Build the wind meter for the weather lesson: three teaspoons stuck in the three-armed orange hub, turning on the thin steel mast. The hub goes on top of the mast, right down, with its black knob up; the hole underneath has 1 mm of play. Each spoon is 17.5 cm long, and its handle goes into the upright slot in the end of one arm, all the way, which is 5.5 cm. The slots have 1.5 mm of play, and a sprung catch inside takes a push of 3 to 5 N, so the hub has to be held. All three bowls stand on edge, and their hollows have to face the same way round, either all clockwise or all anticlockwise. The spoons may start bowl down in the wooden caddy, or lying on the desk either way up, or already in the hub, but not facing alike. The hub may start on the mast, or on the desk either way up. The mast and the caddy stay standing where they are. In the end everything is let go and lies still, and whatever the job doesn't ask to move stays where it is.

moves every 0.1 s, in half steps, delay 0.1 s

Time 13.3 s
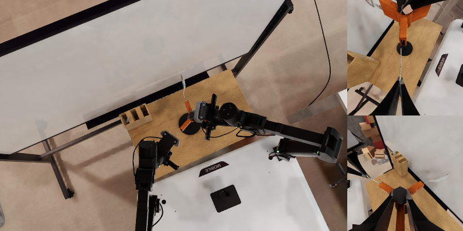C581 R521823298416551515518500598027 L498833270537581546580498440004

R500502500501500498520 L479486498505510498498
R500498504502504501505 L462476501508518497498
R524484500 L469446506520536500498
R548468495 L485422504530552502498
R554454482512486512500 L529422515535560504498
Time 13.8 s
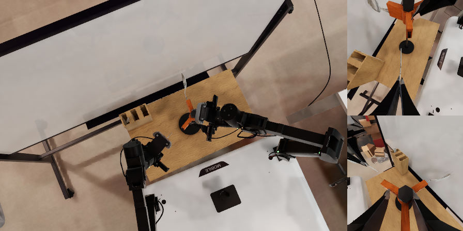C581 R524824297418554516518499598049 L491827271542578546572502431004

R538430468528468532500 L566434524537560505498
R513414454540450550500 L593446536538558503498
R499412452547444557500 L600450545540552502498
R495412450551440559480 L587460542534540502498
R500410450553440560480 L566466535528530501498
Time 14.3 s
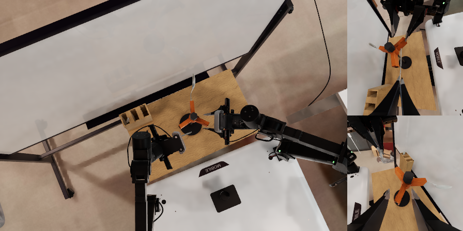C581 R534820292408539504496482598046 L507815277559569543535526410004

R502414455547448553488 L534478521517516501498
R502422460539458545500 L513486510509506499498
R500436474527474533500 L503488503
R498448484518484525500 L503490503
R498454490512490518500 L503490503
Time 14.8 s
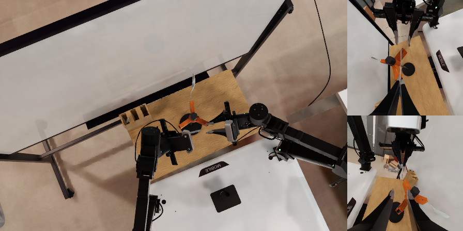C581 R535813285403519483477458588031 L513813280562566542526533409004

R498456490510492517500 L503490503
R498458490510494517500 L501492503
R496458489510494517500 L502496501
R497466492508494512500 L502496501
R498478495504496506500
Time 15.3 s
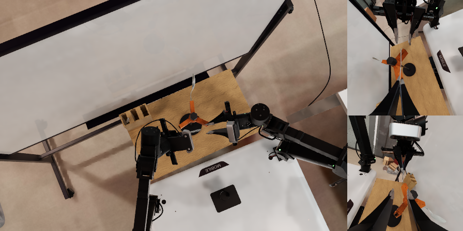C581 R535809284403515482477455586031 L513812281562565543526534410004

R499488497
R500496500
hold
hold
hold
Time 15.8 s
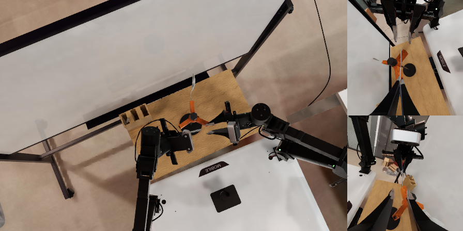C581 R534807284403513481477453585031 L513812281563565543526534410004

R483496495
R466494492
R472496499
R475500502
R474500500
R474500500
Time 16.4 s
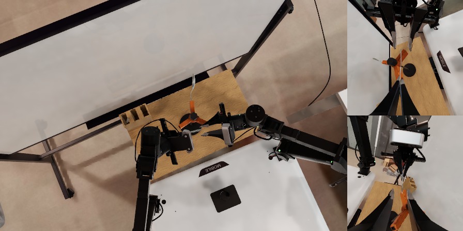C581 R529807282403513479475452584031 L513812281563565543526534410004

R480500502
R484500502
R484502502
R484502502
R482502501
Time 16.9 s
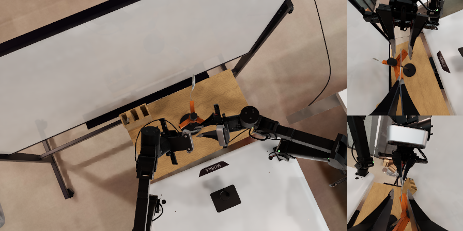C581 R525807281403513479475452584031 L513812281563565543526534410004

R486500503
R492500503
R497500503
R497500503498502499470
R498500504498502499470
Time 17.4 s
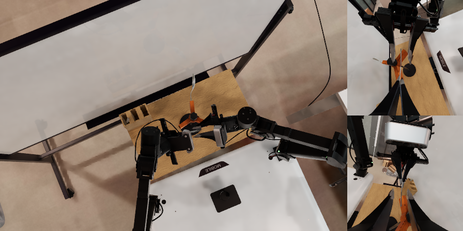C581 R523807281403513480476452584024 L513812281563565543526534410004

R498500504498502499483
hold
hold
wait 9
L500500500500500500526
L500500500500500500526
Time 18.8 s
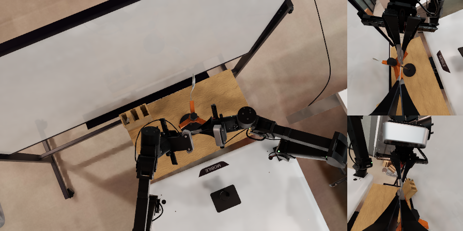C581 R522807281403513480476453585002 L513812281563565543526534410007

L501500498500500500518
hold
L482484486
L464466473
R499496502487502494499 L449450463504494500500
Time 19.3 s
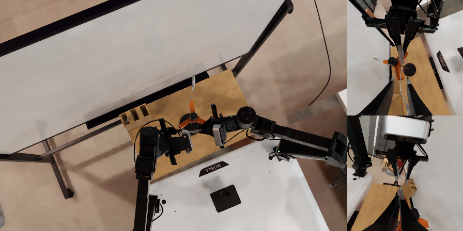C581 R522808282403514481476453585002 L512809280563564544527535410027

R498496506475506487499 L447446457509490499500
R496496509454512476499 L469466480525472498500
R494498513440516468499 L494490504537456494500
R494500515433518463499 L501498529546442494500
R496504515430518461499 L495492541550436491500
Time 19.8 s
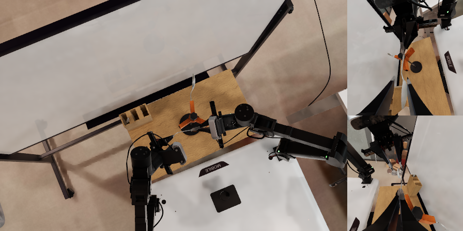C581 R521805283404522482478482596002 L505802275553553566542551425027

R496506515430518461499 L490488539543442490500
R497506512429518463499 L487486531536450492500
R499502508429516463499 L487490520520468493500
R497500507429516463499 L486492512510482498500
R497500507429516463499 L491494507503492499500
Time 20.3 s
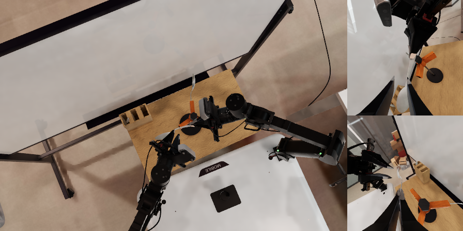C581 R519804287410538480496538592002 L506801280530531590563564457027

R498502506427516462499 L492500503
R500500504427516462499 L494500504
R500498504429514463499 L495500502
R500498504429514463499 L497500503
R499498502428514465499
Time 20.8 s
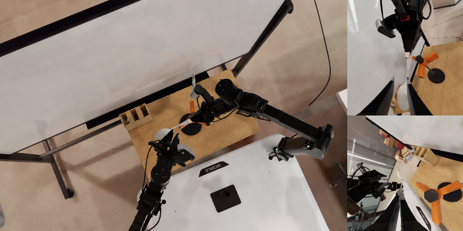C581 R518803291418548469524578558002 L505801281528530591564565459027

R500496500426516464499
R499494502426516464499
R501492503426514464499
R501492503428514465499
R500490500428514465499
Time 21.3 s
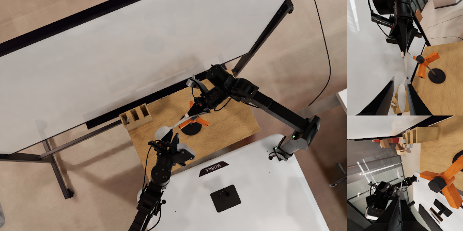C581 R516802294426548454551585507002 L505801281528530591565565459027

R500490500426514464499
R501490498437512469499
R502490496448510475499
R503490493469504487499
R503492493485500496499
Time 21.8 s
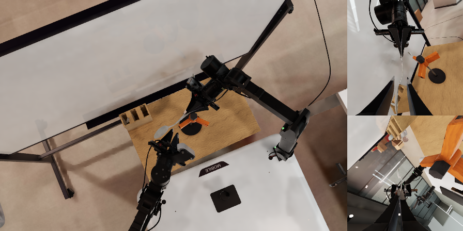C581 R515800295430542443567566466002 L505801281528530591565565459027

R504496491492498499499
R505496493493496501499
R503496493495496502499
R503496493496496500499
R503496493
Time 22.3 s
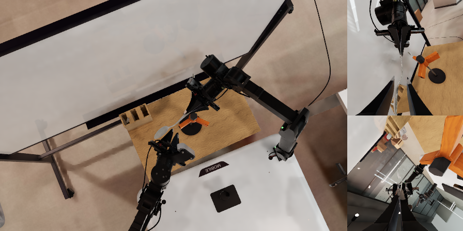C581 R515800295430541441568563463002 L505801281528530591565565459027

R502498494
hold
hold
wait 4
L506506516503500497500
L512510527504498495500
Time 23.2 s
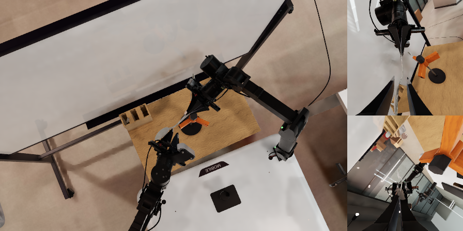C581 R516799294431540440569563463002 L505801281528530591565565459027

L515508530505498493500
L509500524505498493500
L507498520
L506500516
L506502516
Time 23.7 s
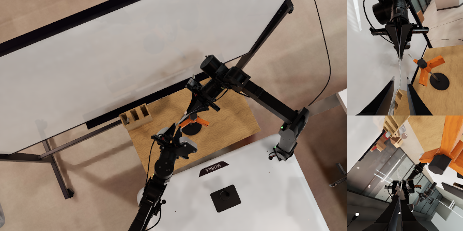C581 R516799294431540440568563463002 L507803287527527592567563461027

L504502515
L505502513
L507500514
L505500509
L503498503
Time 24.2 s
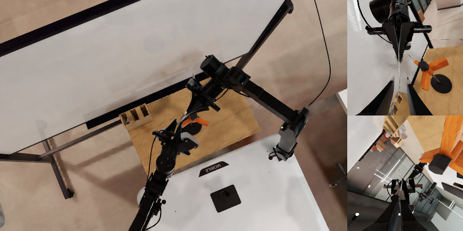C581 R516799294431540440568563463002 L508805291527528592567563462027

L502496501
L502498501500502500472
L502498501500502500472
L502496501502502501486
L503498499
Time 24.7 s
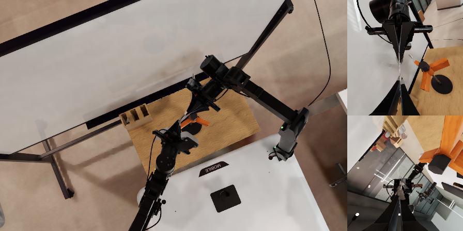C581 R516799294431540440569563463002 L508805291527527592567563462004

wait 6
R500500500500500500526
R500500500500500500526
R499502502500502500518
R501502503 L496502500
R521492518 L496502500
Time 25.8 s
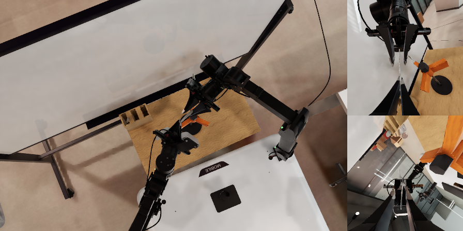C581 R515799294431539440568563463026 L509804291528526592567563461003

R540480533
R552482536519496502500 L486514492486502498498
R552494525539492501500 L477526483476506496498
R545508506559488504524 L464542467457514493498
R538516499570488504524 L458554456444520489498
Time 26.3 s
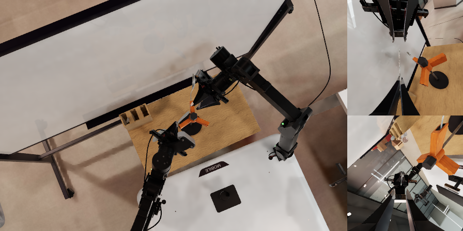C581 R524795300431546445567570474031 L505807289530535589567559455003

R530518496576486506514 L454562445436524488498
R524520500578488505500 L458568441433528489498
R519526506578488505500 L459568439434530487498
R513526510579488508500 L460564437435530485498
R507530514579490508500 L480560450443526486498
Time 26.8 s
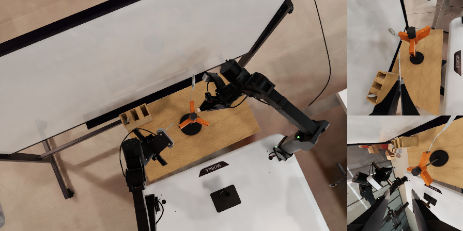C581 R531798298432567470563574524049 L491821279545569558563522425003

R502530516579490508500 L502556464453524488498
R497530518579490508500 L526540490473514491498
R491532520578490510500 L542526509490506493498
R487534520578492510500 L530512511
R482534521580492511500 L511506505
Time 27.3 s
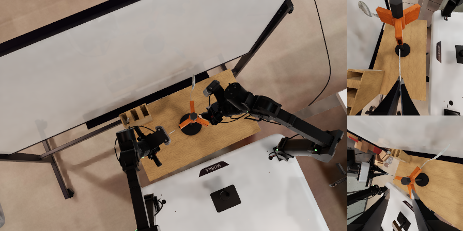C581 R532807298429571503553550568049 L493831276554577534553500415003

R482534516580492511500 L503502497
R482534512580492513500 L505502493495500496498
R477538499569494512500 L503502493495500496498
R471542487559496510500 L505502493
R464532502535500509500 L505500493
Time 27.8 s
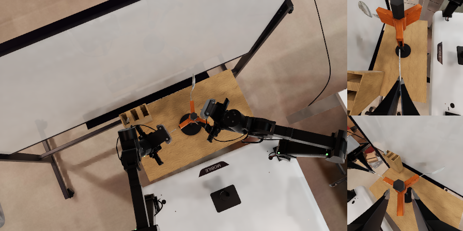C581 R528819296423557529541509591049 L493831277553577534554500416003

R460520522518504508500 L504500495
R472504525508506506500 L503500497
R490500518506506502500
R500496511504506502460
R500494511504506502460
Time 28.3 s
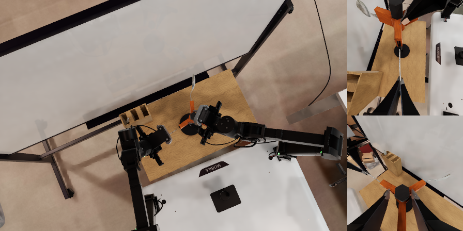C581 R522824297421552534540501592043 L494832276555577533554498416003

R500494511504506502464
R497494507501504503475
R498494506501502503475
R498494504501502503475
R498496504
R498496504
R498496504
